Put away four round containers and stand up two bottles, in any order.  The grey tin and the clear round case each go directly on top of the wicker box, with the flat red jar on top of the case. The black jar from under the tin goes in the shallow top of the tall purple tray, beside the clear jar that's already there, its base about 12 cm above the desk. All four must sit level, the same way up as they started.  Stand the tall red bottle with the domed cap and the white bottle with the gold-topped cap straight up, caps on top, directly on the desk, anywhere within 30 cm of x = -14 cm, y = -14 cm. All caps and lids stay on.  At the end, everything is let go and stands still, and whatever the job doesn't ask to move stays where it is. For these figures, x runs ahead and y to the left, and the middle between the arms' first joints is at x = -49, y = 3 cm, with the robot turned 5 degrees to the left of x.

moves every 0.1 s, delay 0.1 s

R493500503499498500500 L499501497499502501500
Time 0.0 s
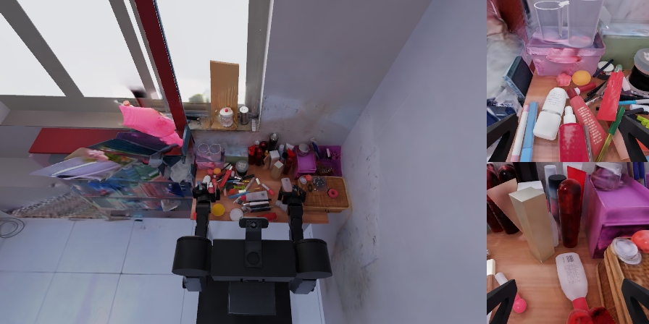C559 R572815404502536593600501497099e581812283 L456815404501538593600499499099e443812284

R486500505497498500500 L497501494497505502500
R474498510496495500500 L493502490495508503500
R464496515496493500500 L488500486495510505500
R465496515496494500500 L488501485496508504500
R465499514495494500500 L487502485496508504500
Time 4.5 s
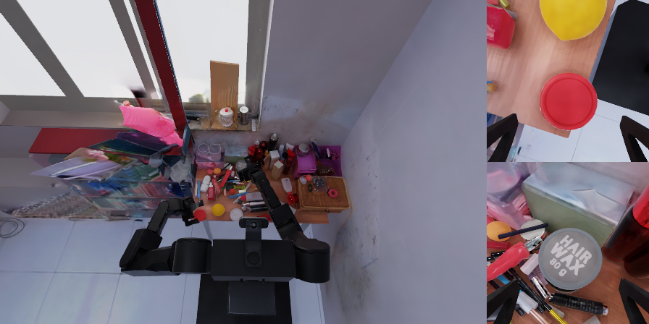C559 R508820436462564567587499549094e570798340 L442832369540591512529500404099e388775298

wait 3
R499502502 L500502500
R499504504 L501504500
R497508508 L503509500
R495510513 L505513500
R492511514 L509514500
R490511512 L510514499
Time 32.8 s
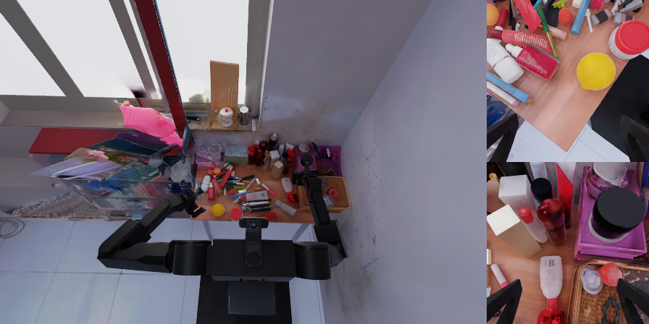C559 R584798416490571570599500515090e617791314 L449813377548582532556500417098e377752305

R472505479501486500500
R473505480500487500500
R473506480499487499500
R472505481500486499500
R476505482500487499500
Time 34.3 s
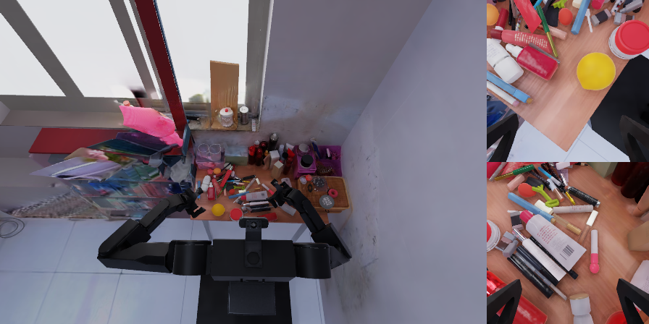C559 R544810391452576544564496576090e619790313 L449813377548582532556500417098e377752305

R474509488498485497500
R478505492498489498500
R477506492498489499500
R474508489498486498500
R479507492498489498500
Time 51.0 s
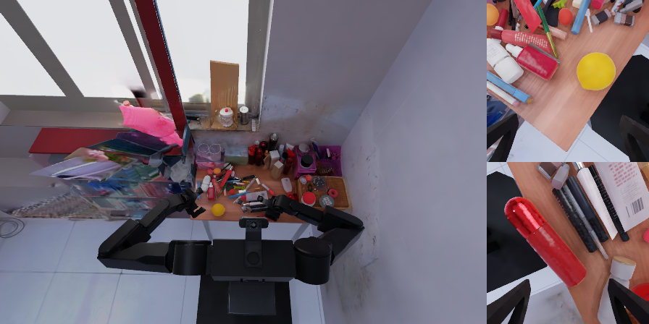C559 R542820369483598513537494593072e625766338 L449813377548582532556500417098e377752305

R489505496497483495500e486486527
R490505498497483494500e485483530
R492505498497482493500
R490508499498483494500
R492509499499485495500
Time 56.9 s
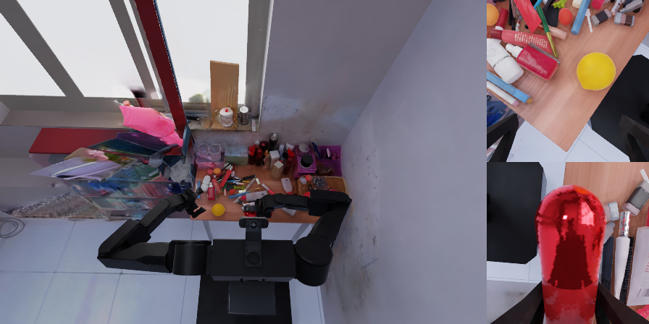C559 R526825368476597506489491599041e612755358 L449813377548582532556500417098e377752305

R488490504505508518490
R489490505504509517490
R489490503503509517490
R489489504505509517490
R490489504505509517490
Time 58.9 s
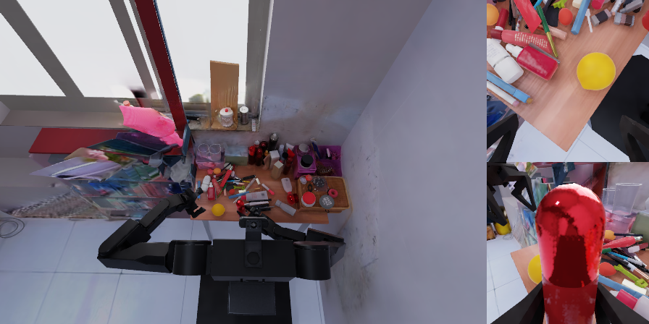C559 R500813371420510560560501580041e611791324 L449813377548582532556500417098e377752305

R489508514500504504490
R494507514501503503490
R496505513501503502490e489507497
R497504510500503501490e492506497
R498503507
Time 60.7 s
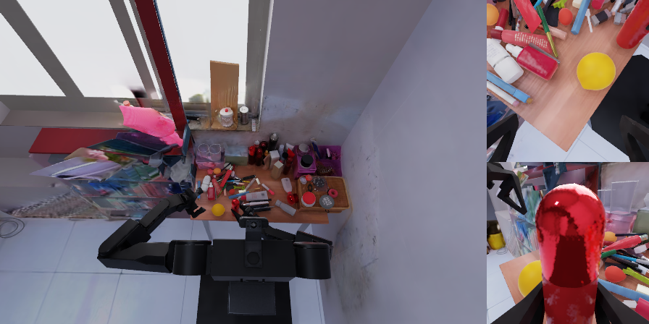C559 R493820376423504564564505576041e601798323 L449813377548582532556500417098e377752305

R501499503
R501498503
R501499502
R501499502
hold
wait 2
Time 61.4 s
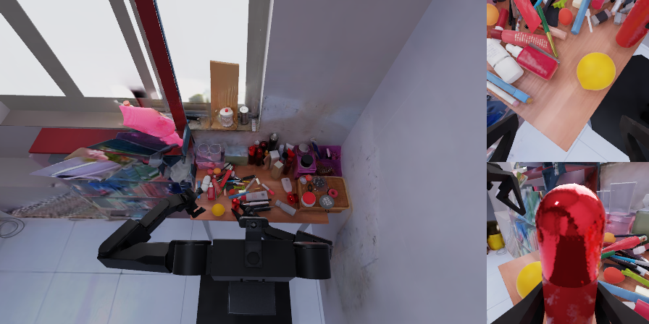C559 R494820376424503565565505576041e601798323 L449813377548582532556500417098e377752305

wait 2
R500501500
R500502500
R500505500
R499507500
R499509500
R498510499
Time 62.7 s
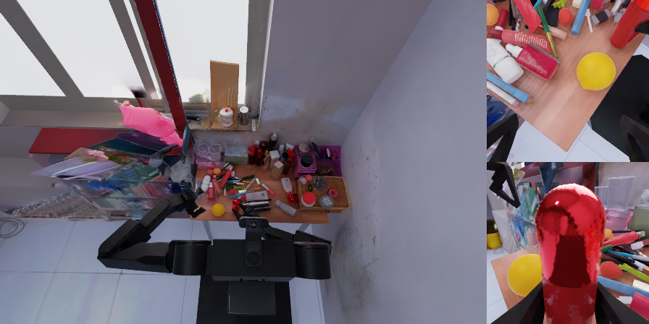C559 R494825378424503565565503576041e600798323 L449813377548582532556500417098e377752305

R497503495
R497503495
R497503495
R498502496499499501532
R499501497499499501532
R500502498499500500525
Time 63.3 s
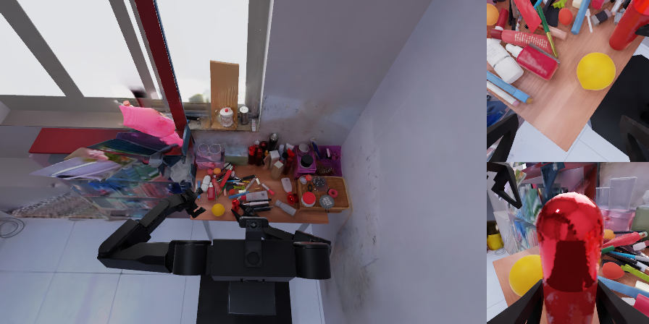C559 R494825378424502565565504576056e599799323 L449813377548582532556500417098e377752305

R500502498499500500506
R504501495
R508501492
R517500485
R526500480
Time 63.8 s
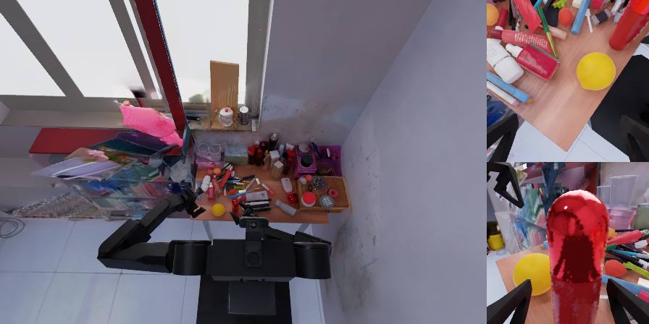C559 R495825376423502564564505576071e601798322 L449813377548582532556500417098e377752305

R530500479499500497500
R527499480498499495500
R520493486497497492500
R515493491494495488500
R512489495493494486500
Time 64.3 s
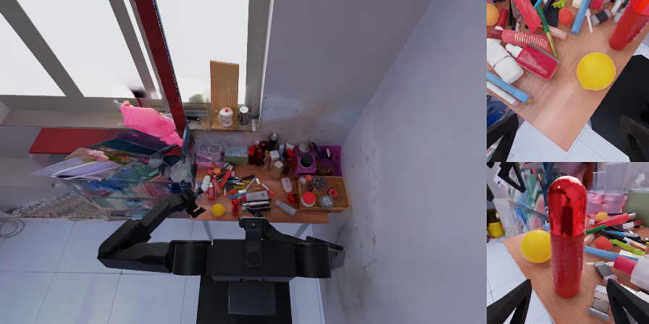C559 R506827368424516563564505576071e612794317 L449813377548582532556500417098e377752305

R512485502494495486500e518482510
R511484503494495486496e515483511
R512487503493495486500
R514485506494495486496
R514485508495496485500
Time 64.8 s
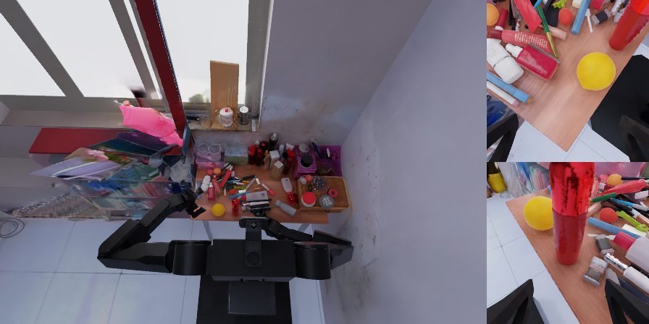C559 R512826366428548550558501582067e619786322 L449813377548582532556500417098e377752305

R512487503493495485500
R511489501492495486500
R512489503494495486500
R513491502493495485500
R512491502492495484495
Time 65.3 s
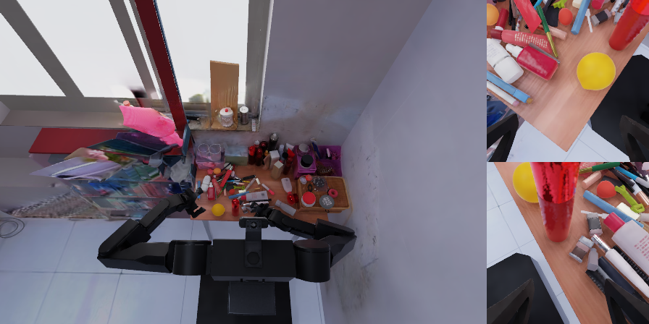C559 R519823367443574535552499586066e620779331 L449813377548582532556500417098e377752305

R512491503493495484495
R511491504493495485500e495489518
R509491502493495486500e493491518
R514494508494498486500
R521494516497500484500
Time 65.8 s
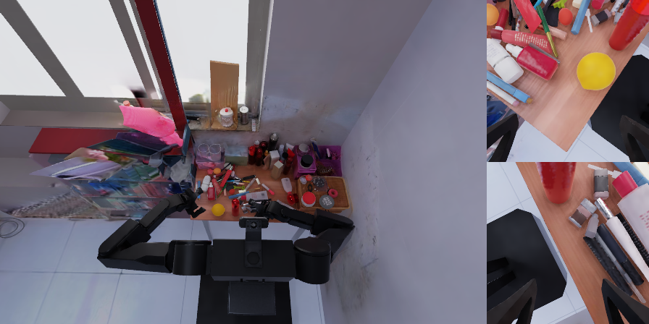C559 R526822366466593517544500590061e619773340 L449813377548582532556500417098e377752305

R529501520499504483500
R532506517499505483500
R522505512500503488500e500481514
R524503515501504488500e500477517
R533503517500504483500
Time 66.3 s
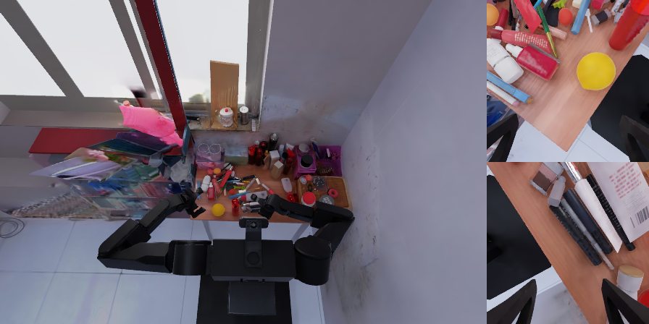C559 R537822372491599514548492587061e618766347 L449813377548582532556500417098e377752305

R527505514500504488500
R528506514500505488500
R532505515500505485500e498475516
R529503517502505487500e497470519
R526501516501503489500
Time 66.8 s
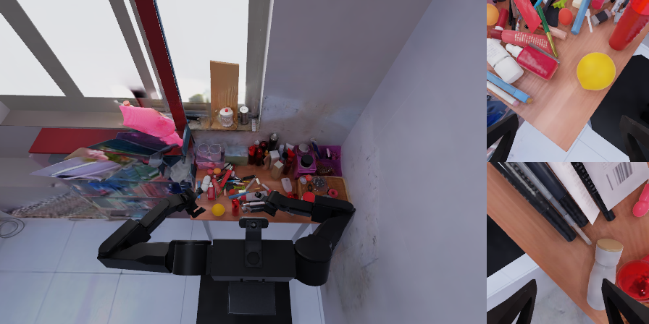C559 R549825377514598512551483584061e616759353 L449813377548582532556500417098e377752305

R522505508500503492500
R521508504499503492500
R518505506500502493500e497481511
R516504506500502495500e495477513
R513498509501500495500
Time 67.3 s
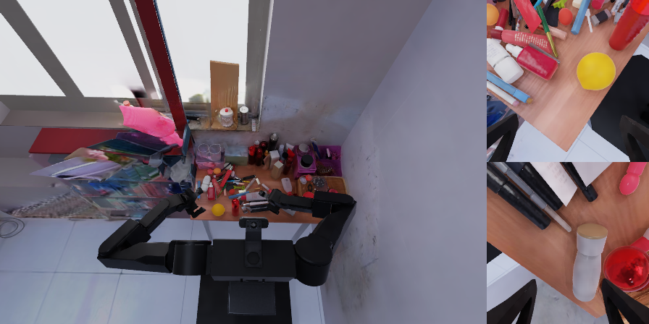C559 R557827380526596510552478583061e615753357 L449813377548582532556500417098e377752305

R509501505501501497500
R510505502
R510505502e495484510
R511505503500501497500e493480512
R511499506501500495500
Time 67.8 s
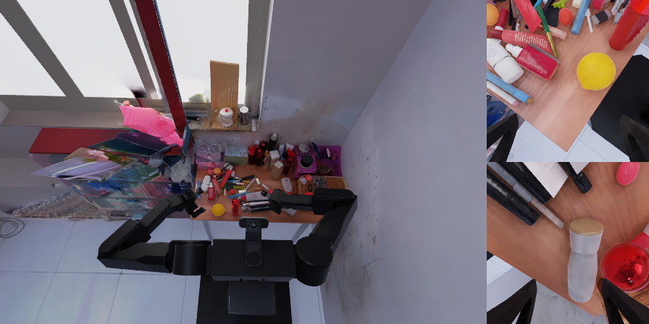C559 R560829380528596509552477582061e614748360 L449813377548582532556500417098e377752305

R502499506
R502500502e498495503
R502500502e498494503
R503498503
R501498504
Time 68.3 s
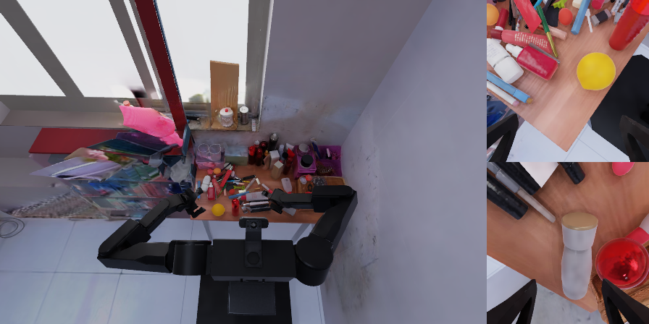C559 R562829381531595509552475582061e612744362 L449813377548582532556500417098e377752305

R501499502
hold
hold
hold
hold
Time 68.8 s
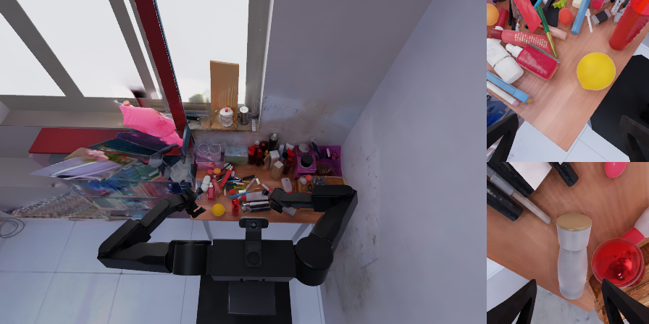C559 R562829382531595510552475581061e612743363 L449813377548582532556500417098e377752305

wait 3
R501503501
R502505501
R505512502
R507517502500501499500e493500505
R508520501e492501505
R508517501499500498500
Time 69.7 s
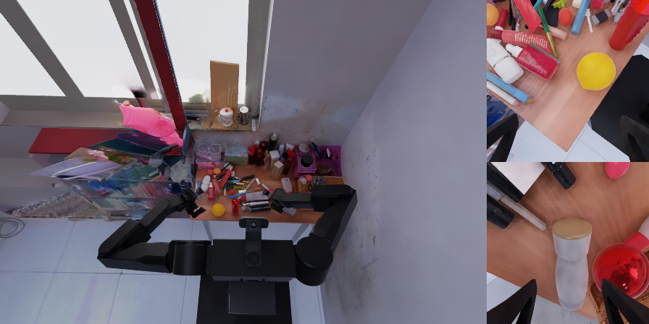C559 R563833383530595510553475581061e611744363 L449813377548582532556500417098e377752305

R506513505
R505513502
R504514498
R503514496
R502511497
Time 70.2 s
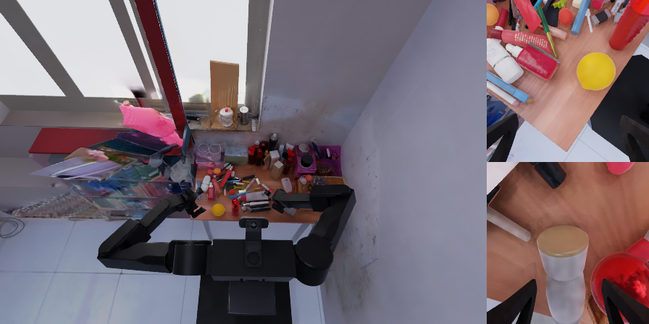C559 R566838385531595511554474580061e610745364 L449813377548582532556500417098e377752305

R502509497
R500506497
R500505496
R500504496
R500504496
R500504496499500500460
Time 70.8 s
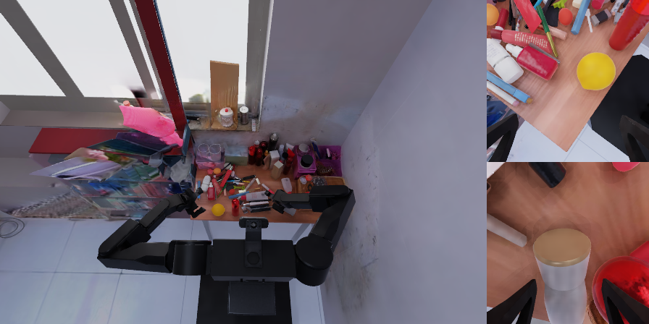C559 R566840385531595510554474580061e610746364 L449813377548582532556500417098e377752305

R500503497500500500460
R500502499500500500468
R500501499500500500478
R500501499500500500479
R500501499500500500479
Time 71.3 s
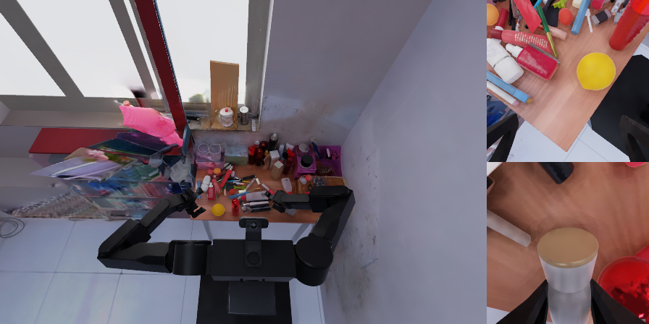C559 R566841384531595510554474580037e610746363 L449813377548582532556500417098e377752305

R498496499
R496492498
R489479497
R481467498
R474460501504499504490
R472459504507501506490
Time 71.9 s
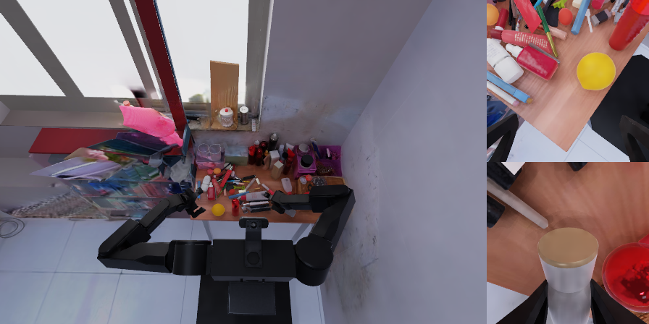C559 R564835381533594508554474580037e610745364 L449813377548582532556500417098e377752305

R477469500510502509490
R483478498514503510490e504492499
R490485493514505511490e507498496
R497488490514504509490
R499490489514506510490
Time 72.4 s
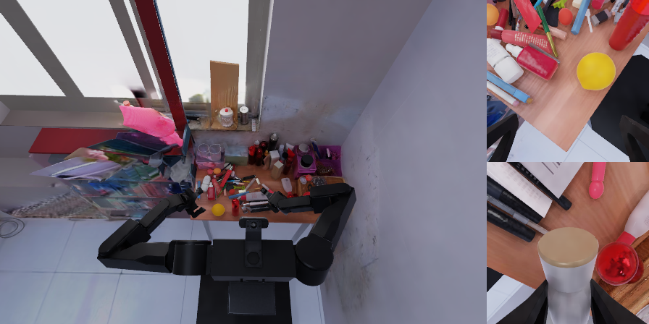C559 R556824382521594527565466568036e610743364 L449813377548582532556500417098e377752305

R497494484512506510490
R496494485512506510490
R496492488513506511490
R497492488513506510490
R499493487513506510490
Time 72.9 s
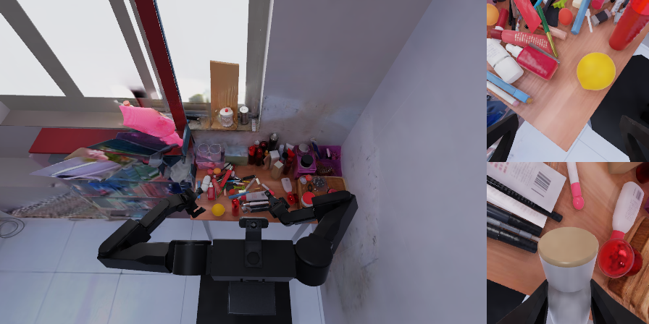C559 R554821378510586550579463548036e613752359 L449813377548582532556500417098e377752305

R497494488513505510490e508529479
R497494488513506510490e509532475
R501496488511509511490
R499491494514508510490
R497489498516507510490
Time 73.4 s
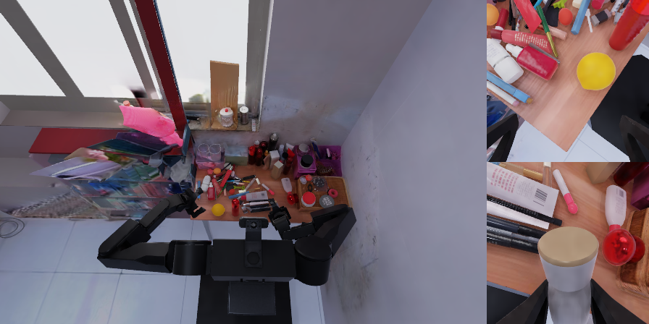C559 R553819373503572569590468529036e614767349 L449813377548582532556500417098e377752305

R495497493513506509490e505534466
R501503492512509510490e510540453
R506500499513510510490
R508499506514510510490
R507499508515509510490e506526452
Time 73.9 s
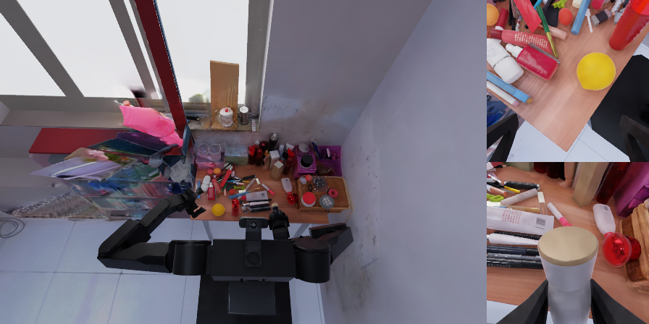C559 R551818370501552586597480512036e615782333 L449813377548582532556500417098e377752305

R507500505515509511490e505530438
R509504503513511511490
R510502507512510508490
R508502510508507506490e493516459
R509501510508506505490e493513464
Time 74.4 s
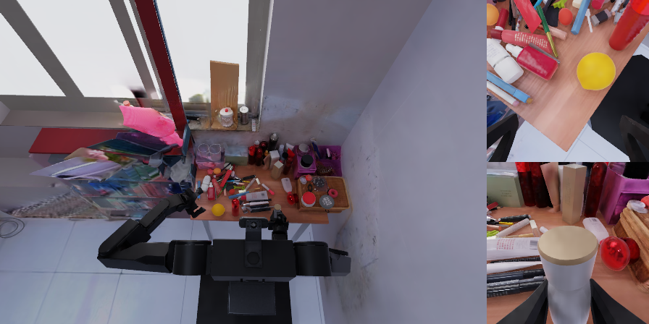C559 R552820371504531595600495497036e615794308 L449813377548582532556500417098e377752305

R510500506506506503490
R506504506502503501490
R504500510504502501490
R505500509503503502490
R504500505
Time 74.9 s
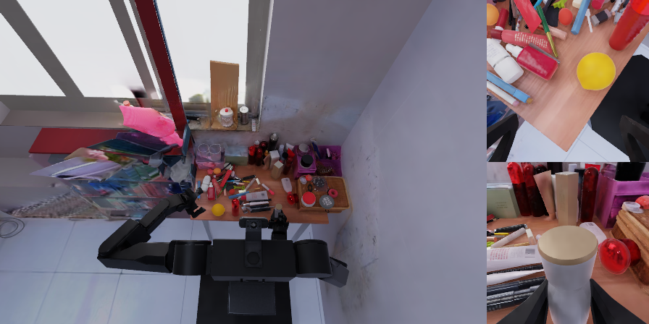C559 R553822373507524597600500493036e612798298 L449813377548582532556500417098e377752305

R504498504e499501495
R503495505
R504495505
R503494505
R503493506
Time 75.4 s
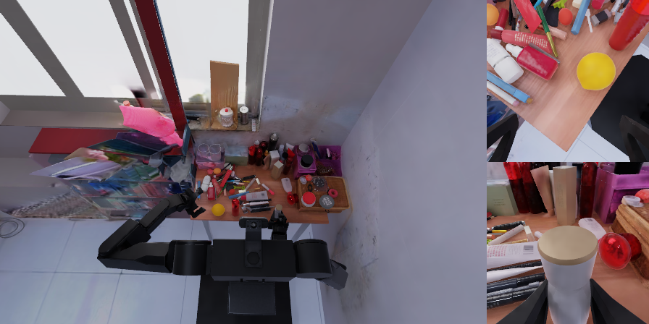C559 R554823372508525596600501492036e612799296 L449813377548582532556500417098e377752305

R502495505
R501496503
R501497502
R500497502
R500498502
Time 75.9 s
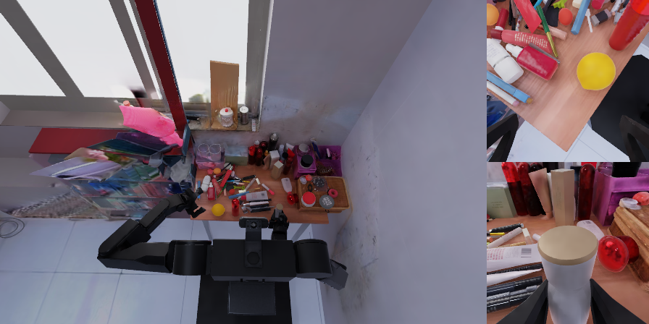C559 R554823373509524597600501491036e612799296 L449813377548582532556500417098e377752305

R500498502
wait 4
R500501500
R500503499
R500507499
R500512497
R501517495
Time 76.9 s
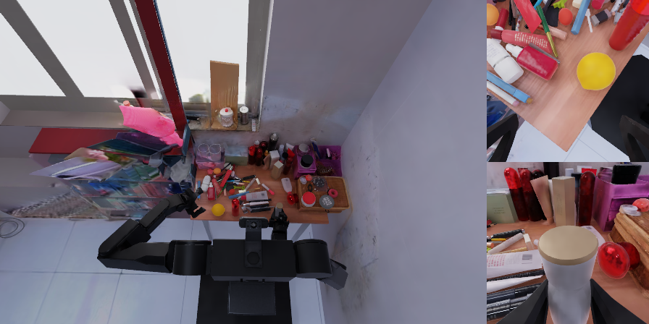C559 R554821375508521597600501491036e611799296 L449813377548582532556500417098e377752305

R502519493
R501517493497500499490
R501513494
R500509496
R500508495
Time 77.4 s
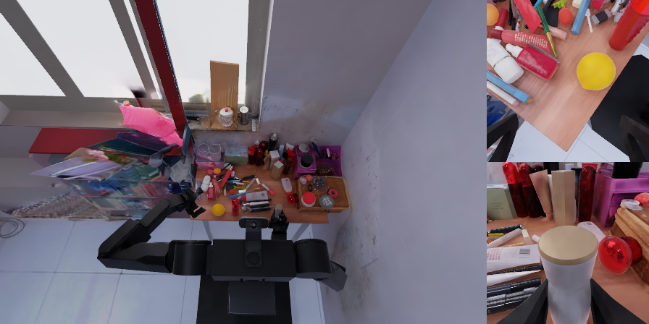C559 R555825374508521597600500491037e611799295 L449813377548582532556500417098e377752305

R500508495
R500507495
R501507495497500501533
R500505496498500500533
R501503498499500500526
R500502499499500500507
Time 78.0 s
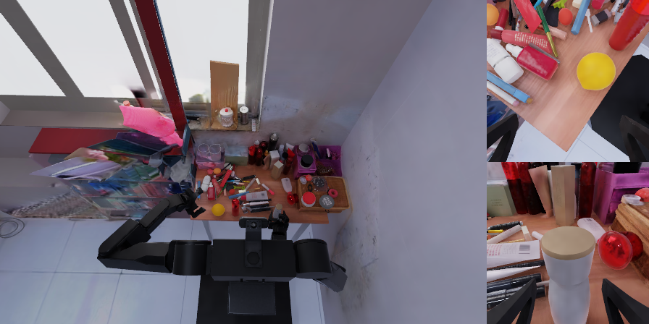C559 R554826374508522597600501491064e611799294 L449813377548582532556500417098e377752305

R500501495
R499500491
R497497482
R496493476
R492490470500498501516
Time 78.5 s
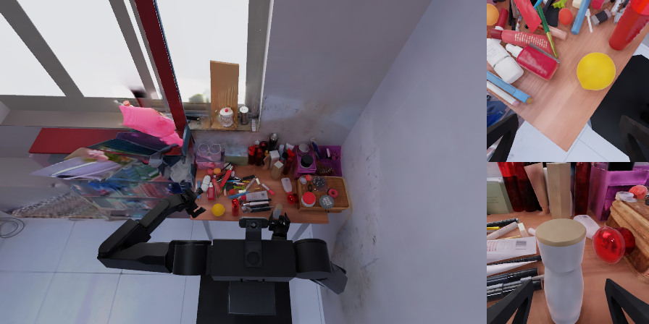C559 R555826370510524597599500489068e611799292 L449813377548582532556500417098e377752305

R494489470500498501516e502499478
R496491479500498501509e502498481
R498488480500499501508
R498480480501500500507
R497479482501499501505
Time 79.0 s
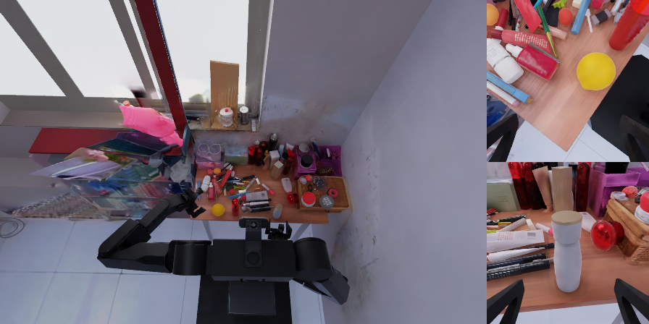C559 R554822358510523597599500489087e611799283 L449813377548582532556500417098e377752305

R494486483
R498491492e500499489
R498495497e500499490
R503499498
R500496501
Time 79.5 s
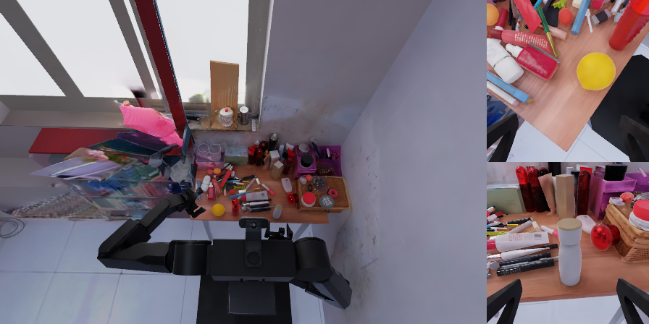C559 R552818353508524597600501492089e611798280 L449813377548582532556500417098e377752305

R500496502
R499496502
R499498501
R500498501
R500498501
hold
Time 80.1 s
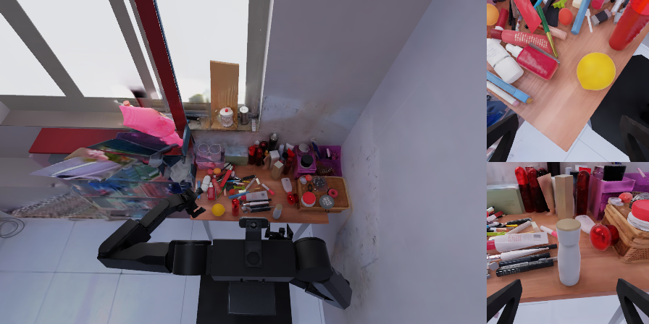C559 R553817353508524597600501491089e611798280 L449813377548582532556500417098e377752305

hold
hold
hold
hold
hold
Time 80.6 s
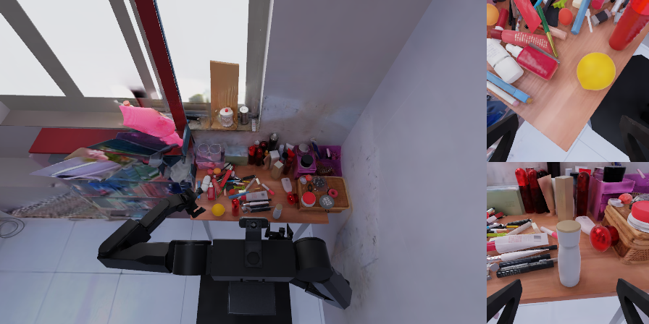C559 R553817353508524597600501491089e611798280 L449813377548582532556500417098e377752305

hold
hold
hold
hold
hold
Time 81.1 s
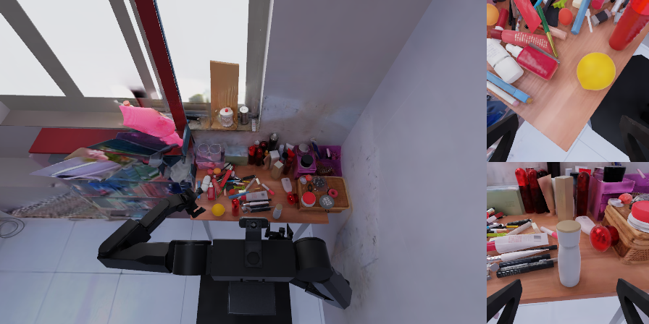C559 R553817353508524597600501491089e611798280 L449813377548582532556500417098e377752305

hold
hold
hold
hold
hold
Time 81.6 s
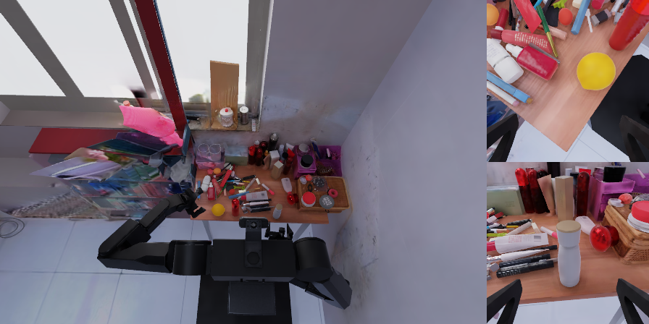C559 R553817353508524597600501491089e611798280 L449813377548582532556500417098e377752305

done
